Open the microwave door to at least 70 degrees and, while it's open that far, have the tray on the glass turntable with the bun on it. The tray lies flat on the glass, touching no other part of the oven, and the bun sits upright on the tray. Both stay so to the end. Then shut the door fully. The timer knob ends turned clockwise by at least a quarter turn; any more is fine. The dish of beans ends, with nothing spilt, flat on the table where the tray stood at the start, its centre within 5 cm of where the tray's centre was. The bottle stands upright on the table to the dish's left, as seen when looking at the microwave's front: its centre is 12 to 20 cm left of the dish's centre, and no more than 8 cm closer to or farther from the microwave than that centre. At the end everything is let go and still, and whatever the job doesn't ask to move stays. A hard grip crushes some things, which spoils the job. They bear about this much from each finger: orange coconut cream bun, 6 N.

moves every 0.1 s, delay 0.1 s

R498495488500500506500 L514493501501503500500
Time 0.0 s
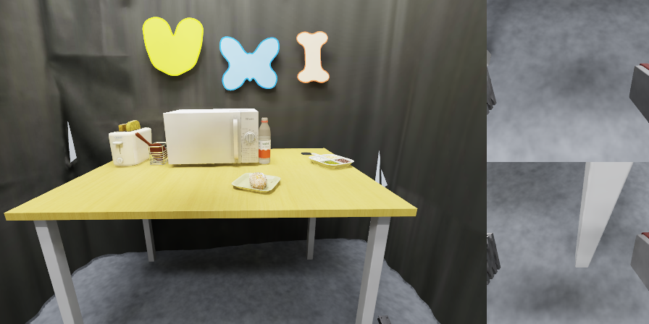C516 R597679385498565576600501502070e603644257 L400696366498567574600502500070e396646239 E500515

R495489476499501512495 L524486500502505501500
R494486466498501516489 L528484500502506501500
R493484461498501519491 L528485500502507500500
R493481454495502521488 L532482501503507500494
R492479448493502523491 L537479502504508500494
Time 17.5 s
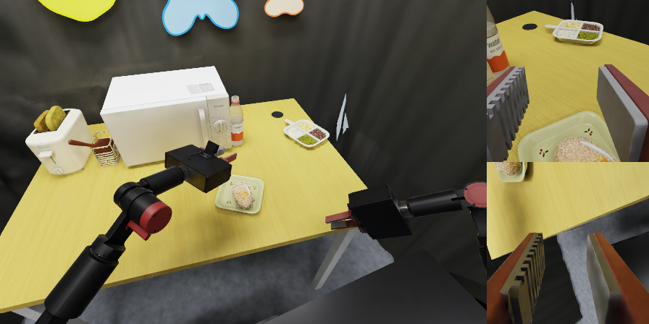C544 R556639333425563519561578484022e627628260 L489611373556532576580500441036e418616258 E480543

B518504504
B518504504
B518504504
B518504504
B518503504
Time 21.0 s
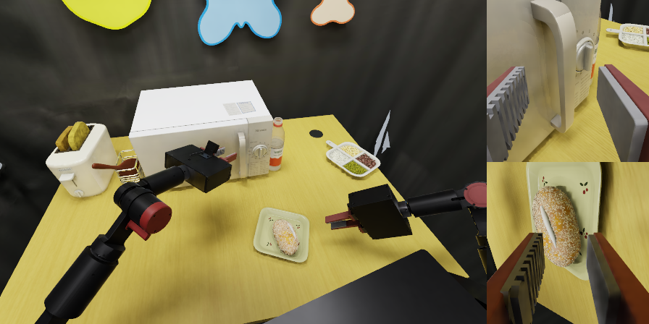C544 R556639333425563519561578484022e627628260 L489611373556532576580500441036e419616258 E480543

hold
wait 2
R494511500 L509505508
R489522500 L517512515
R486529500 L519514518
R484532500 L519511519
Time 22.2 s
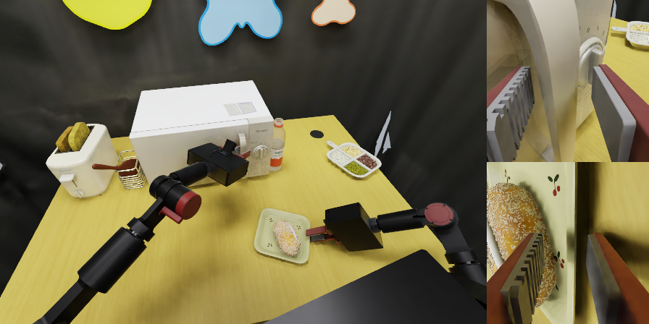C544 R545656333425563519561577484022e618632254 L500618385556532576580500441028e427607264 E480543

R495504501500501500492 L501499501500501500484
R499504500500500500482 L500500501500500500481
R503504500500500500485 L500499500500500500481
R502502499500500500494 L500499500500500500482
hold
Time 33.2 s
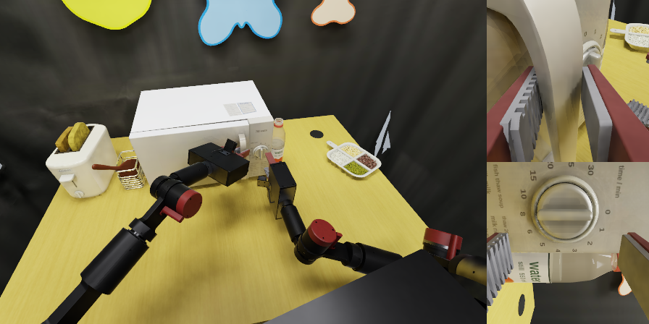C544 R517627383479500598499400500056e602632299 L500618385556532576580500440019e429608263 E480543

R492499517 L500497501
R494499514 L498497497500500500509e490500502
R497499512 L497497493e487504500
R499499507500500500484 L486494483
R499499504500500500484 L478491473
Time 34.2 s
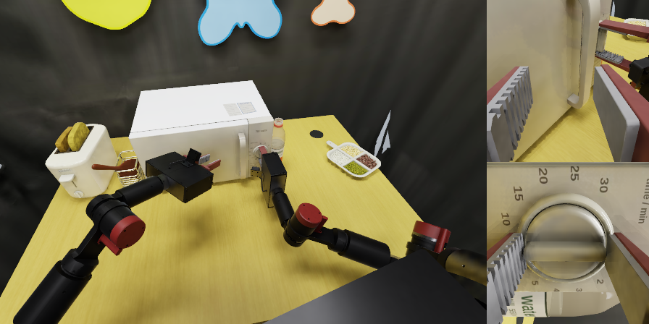C544 R513627392480501598500400501042e597632303 L474613367557531576580500440032e405621252 E480543

L443500472
L458501479
L472501486
L486501493
L497501498
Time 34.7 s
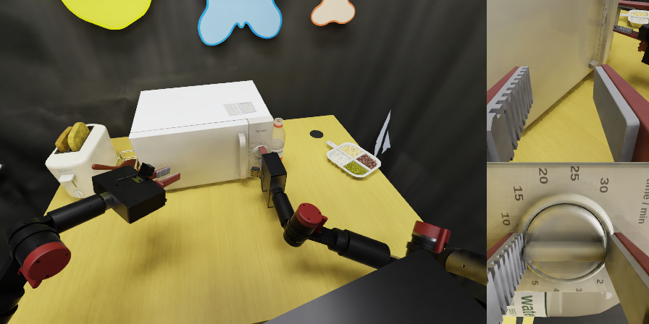C544 R513627392480501598500400501042e597632303 L451613355556532576580500441032e385624242 E480543

hold
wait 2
R500500500498500514490
R500500500495500529490
R500499500493500539490
R500500500491500546490
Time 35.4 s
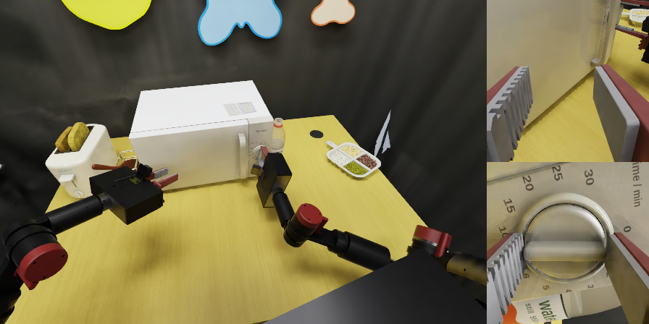C544 R513627392480501598530405507042e596633300 L451613355556532576581500441032e384624241 E480543

R500500500491500547490
R500499500491500547490
R500500500491500547490
R499500499491500547490
R500499499491500546490
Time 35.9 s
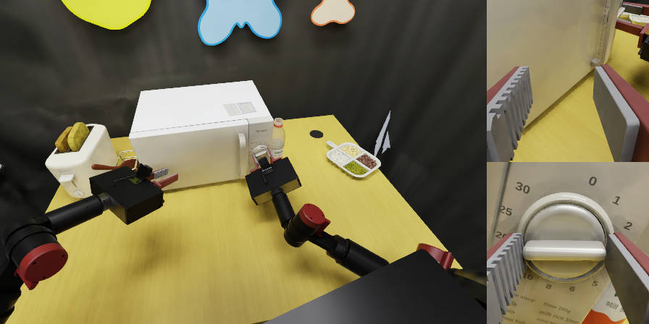C544 R513627392479501598593470520042e593637291 L451613355556532576580500441032e384624241 E480543

R500499500491501546490
R500500500493501538490
R500500500494500530490
R500499500497500515490
hold
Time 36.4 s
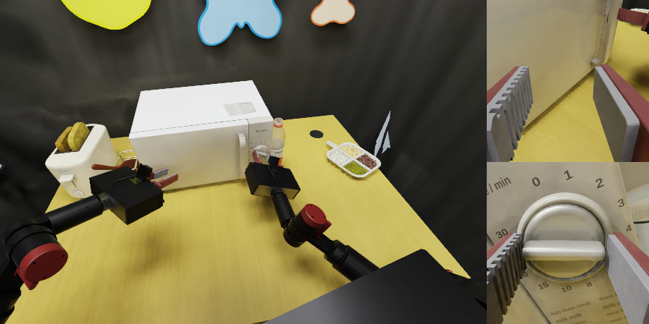C544 R513627391480501598590541518042e589639284 L451613355556532576580500441032e384624241 E480543

hold
hold
R501500500500500500514
hold
R500499499500500500510
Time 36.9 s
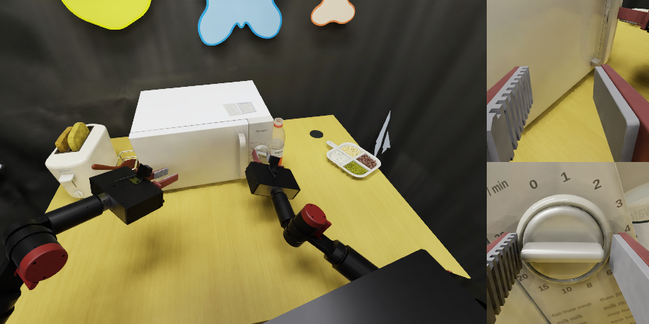C544 R513627392480501598589542518051e589639283 L451613355556532576580500441032e384624241 E480543

R500500497
R503500487
R507500477
R516503480496498503500
R524505488493497506500
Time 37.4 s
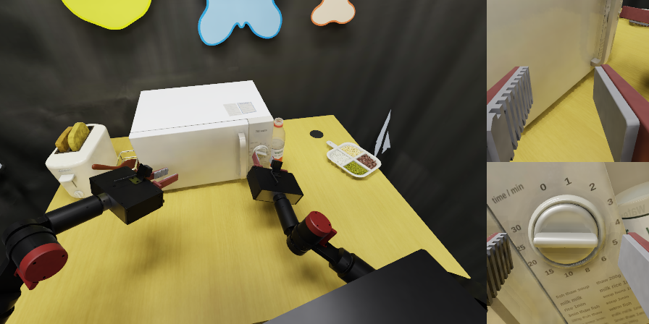C544 R515627386479502598588543518057e593639280 L451613355556532576580500441032e384624241 E480543

R540507496488497510495
R552509501484496513495
R560510503482497513492
R562511502481497513494
R563511502480498513492
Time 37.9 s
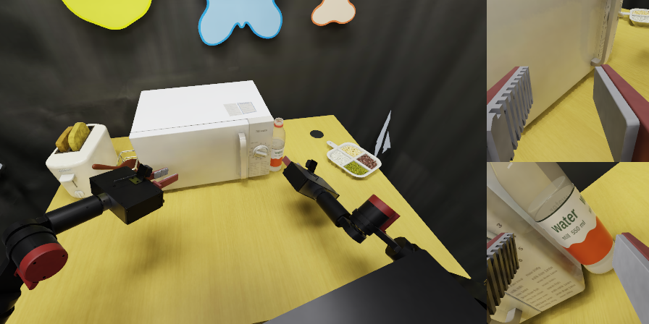C544 R540631385470523593576565508050e620630279 L451613355556532576580500441032e384624241 E480543

R564510503480499512494
R563509503480500511492
R564510502480501510493
R564510503480503509492
R565510502479503508494
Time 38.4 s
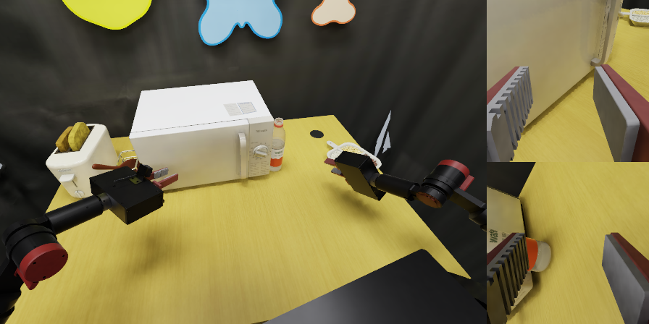C544 R573637386462549579560578480038e654601281 L451613355556532576580500441032e384624241 E480543

R564509502480504507492
R564508503479506506493e513461498
R559507503480507505492
R553508501482506505494
R540506501487504503495
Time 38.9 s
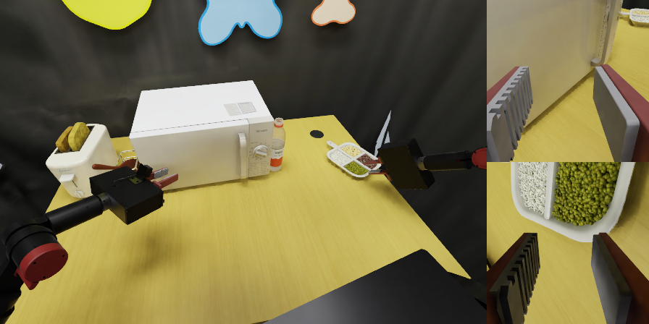C544 R607643388463572559548569446027e664578281 L451613355556532576580500441032e384624241 E480543

R527504501492504502500
R512501500496502501500
R502500500
hold
hold
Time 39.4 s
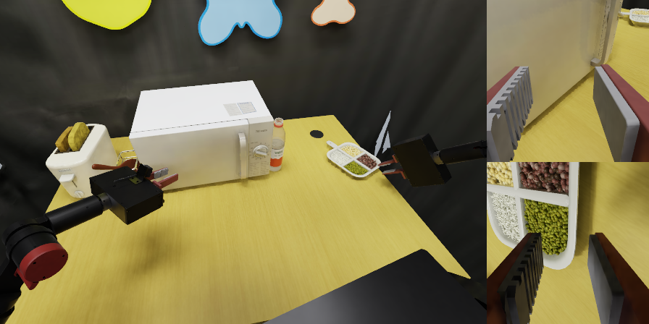C544 R617644389463577552544564437024e664580282 L451613355556532576580500441032e384624241 E480543

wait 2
R496510504
R492521509500501500500
R489523511
R488523512501501500500
R490517511
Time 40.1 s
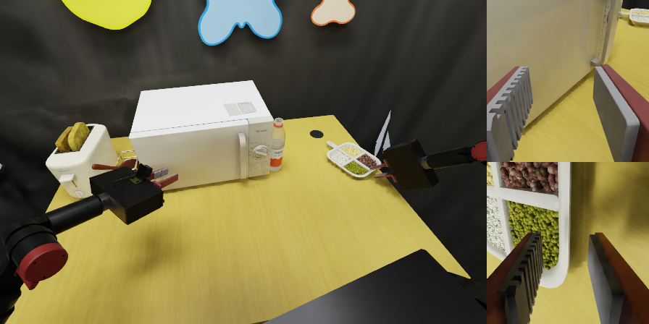C544 R614653392464577553544564437024e660588285 L451613355556532576580500441032e384624241 E480543

R492510510
R494505507500500500492
R496504504500500500492
R500504501500500500481
R502504498500500500483
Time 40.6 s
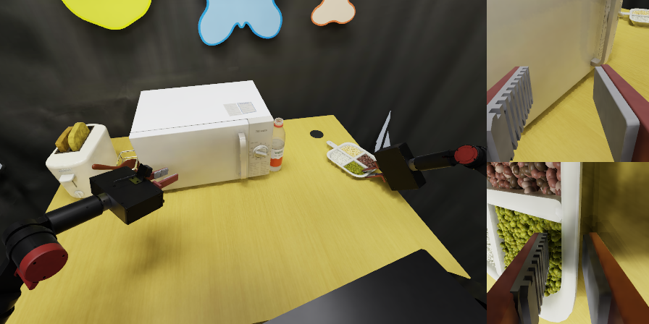C544 R611657396464577554544564437013e656595288 L451613355556532576580500441032e384624241 E480543

R501502498500500500493
R500500499500500500494
R500500499500500500494
R500501499499499500494
hold
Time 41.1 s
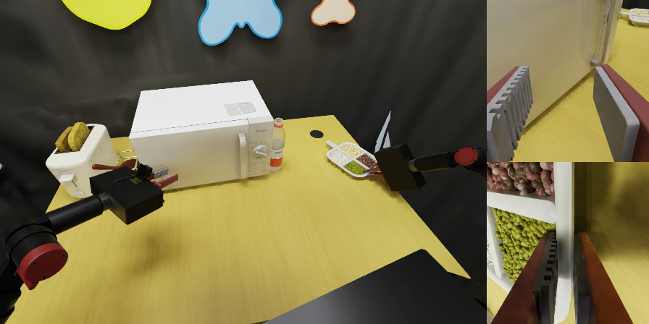C544 R611657396464576554543565437007e657595288 L451613355556532576580500441032e384624241 E480543

hold
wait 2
R498489498501499500494
R497478497502499501494
R489480490502495501494
R481484483502490501494
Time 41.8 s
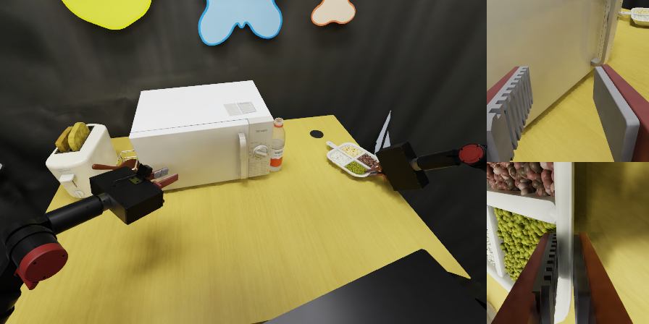C544 R610654394462576553544565438007e658592286 L451613355556532576580500441032e384624241 E480543

R473491474500486501494
R467496468500484500494
R463498465500482500494
R462498464500481500494
R462497465500482501494
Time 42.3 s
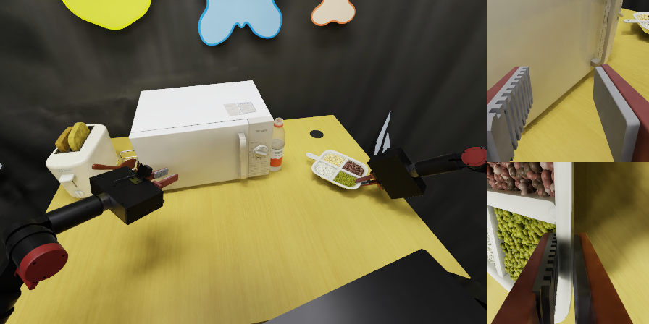C544 R593651377448576540561565455007e660588283 L451613355556532576580500441032e384624241 E480543

R462497464500482501494
R461497464500481500494e494513501
R461497464500481500494e491518504
R461497464500481501494
R461497465500481501494
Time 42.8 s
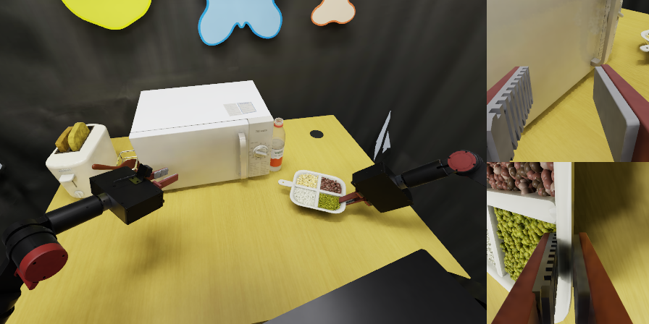C544 R573650356437576518573565479007e658593284 L451613355556532576580500441032e384624241 E480543

R462497465500481500494
R462497465500482501494
R466500470501484501494
R470504473501485500494
R481512484500491500494
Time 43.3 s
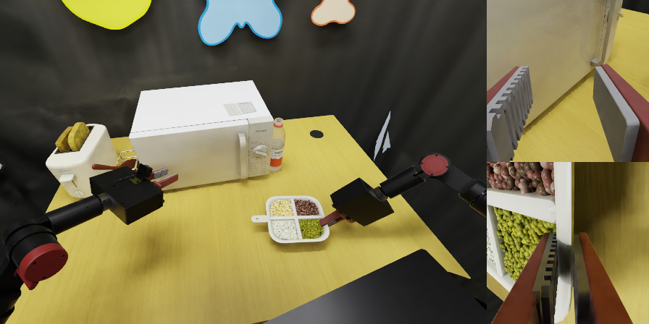C544 R554650337435576496576565504007e651602290 L451613355556532576580500441032e384624241 E480543

R490519493500496501494
R496515498
R499510500
R499504501e496505498
Re497504499
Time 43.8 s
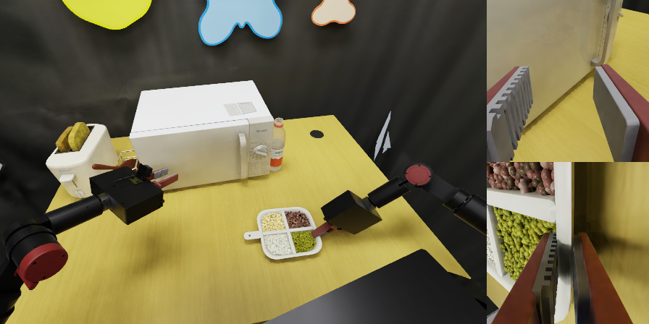C544 R550657334435575492575566510007e648607290 L451613355556532576580500441032e384624241 E480543

hold
hold
hold
R499498501500500500514
R498497500500500500506
R498497500500500500509
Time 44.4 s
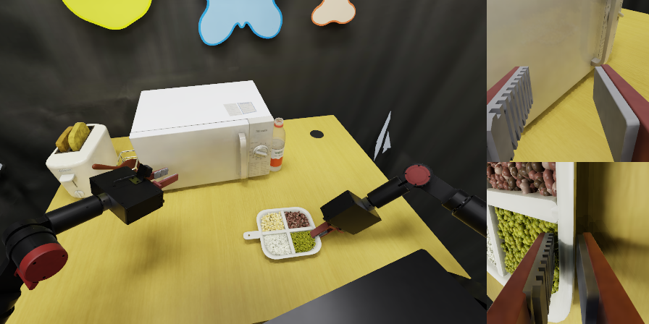C544 R549657334434575492575566509014e647608290 L451613355556532576580500441032e384624241 E480543

R499496500500500500505
R507491501
R515487502
R514479504
R511473504501499500500
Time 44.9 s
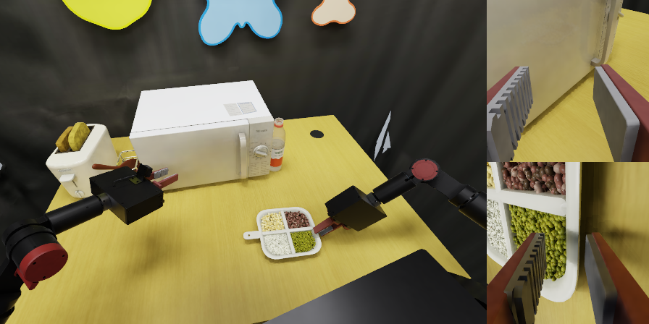C544 R552652334434575492574566509021e649606291 L451613355556532576580500441032e384624241 E480543

R505469518507495504500
R500468530512492507500
R494468543518489509511
R489469553524487511511
R488469556526488511510
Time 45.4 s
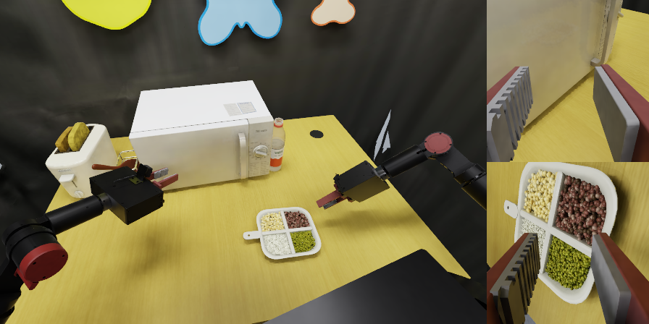C544 R553636350427568498563569536029e646605297 L451613355556532576580500441032e384624241 E480543

R488469556527488510506
R488468556528489509509e471511527
R488468556529490508507e470508527
R487468556530492507510
R488468555531493506507
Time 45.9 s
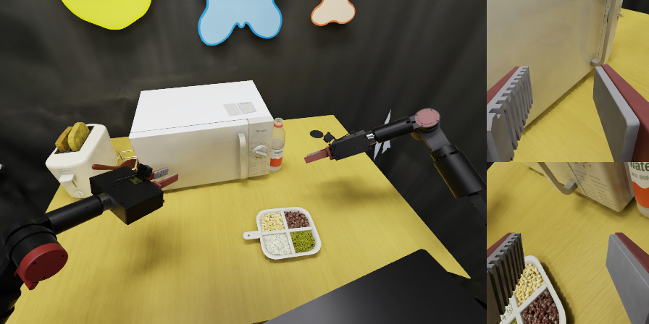C544 R546619380415551513539545580046e632609311 L451613355556532576580500441032e384624241 E480543

R490472549528495504507
R491476543524497503505
R492480534520497501505
R494484528516498501500
R497491514509499501500
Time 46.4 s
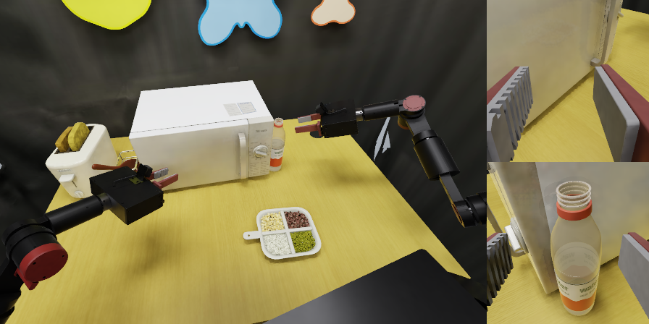C544 R541607404411536526530504595057e622608321 L451613355556532576580500441032e384624241 E480543

R499498503
hold
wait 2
R489503502
R478507505
R475508505
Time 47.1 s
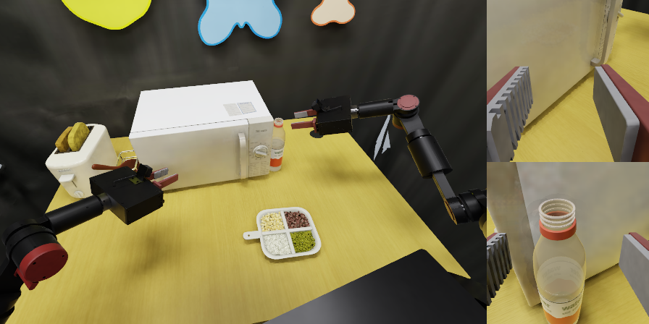C544 R537606407410534528529500596058e618608323 L451613355556532576580500441032e384624241 E480543

R477508505
R480507504499500500491
R482506503499500500491
R488504502500500500485
R493502501500500500488
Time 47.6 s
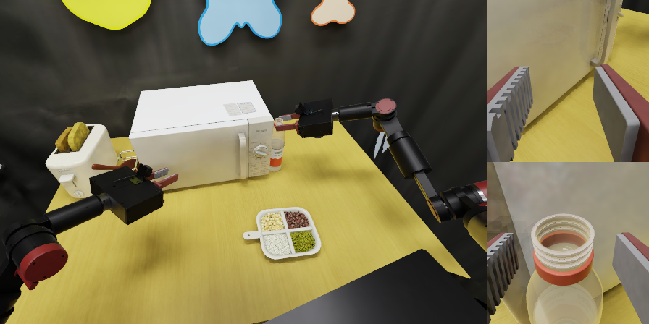C544 R526610409410535527529500596048e612610325 L451613355556532576580500441032e384624241 E480543

R497501501500500500479
R499500501500500500483
R499500500500500500477
R499500500500500500480
R500500500500500500482
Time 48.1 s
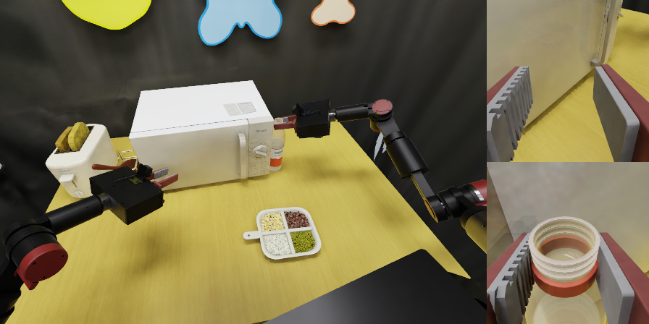C544 R525611409410535527530501596029e611610325 L451613355556532576580500441032e384624241 E480543

R500499500500500500482
R500499500500500500482
hold
R507491497
R514482494
R515478486
R514476479
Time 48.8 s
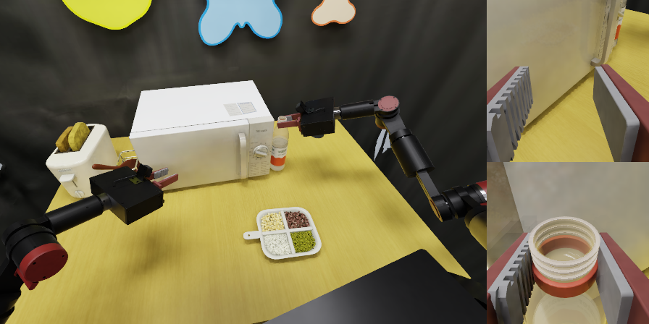C544 R528607407410535527529501596028e614609324 L451613355556532576580500441032e384624241 E480543

R507478464501499500490
R501479451501498500490
R493485445500497499490
R487489444500497499490
R480493444500497500490e507511481
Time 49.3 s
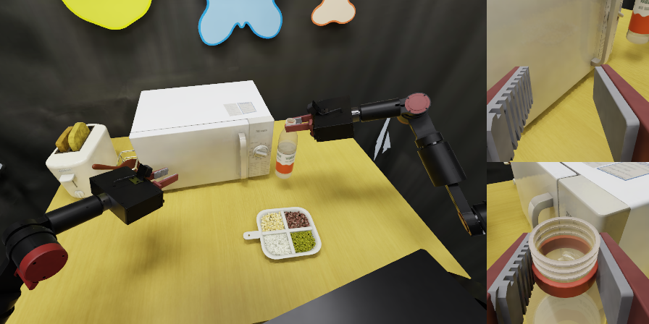C544 R529596383410536524526501596028e625611316 L451613355556532576580500441032e384624241 E480543

R476496446500498500490e501512484
R472499447500497500490
R469501449501497500490
R467503451501497500490
R465504451500497500490
